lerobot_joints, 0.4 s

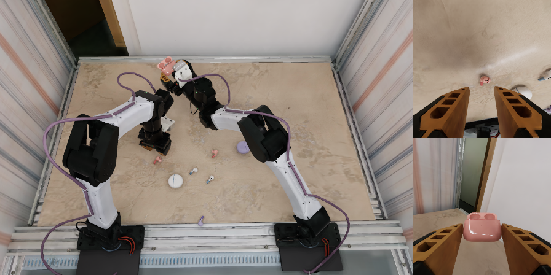R joints 38 145 101 51 -2 -13, 543 128 178, 76 64 12, 60 -77 22, 60. L joints -23 108 74 -63 0 -1, 285 181 53, -10 5 -99, -40 -92 0, 35. Camera -177 17 950, 49 -1 -87, -2 -100 1
{"right_j1.pos": 38.1, "right_j2.pos": 145.2, "right_j3.pos": 100.7, "right_j4.pos": 51.1, "right_j5.pos": -1.6, "right_j6.pos": -12.9, "right_grip.pos": 65, "left_j1.pos": -23.3, "left_j2.pos": 108.1, "left_j3.pos": 74.3, "left_j4.pos": -63.1, "left_j5.pos": 0.4, "left_j6.pos": -0.9, "left_grip.pos": 38}

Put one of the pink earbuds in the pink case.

{"right_j1.pos": 38.1, "right_j2.pos": 145.4, "right_j3.pos": 100.9, "right_j4.pos": 51.5, "right_j5.pos": -1.4, "right_j6.pos": -12.9, "right_grip.pos": 20, "left_j1.pos": -23.4, "left_j2.pos": 108.4, "left_j3.pos": 74.0, "left_j4.pos": -63.1, "left_j5.pos": 0.4, "left_j6.pos": -0.7, "left_grip.pos": 39}
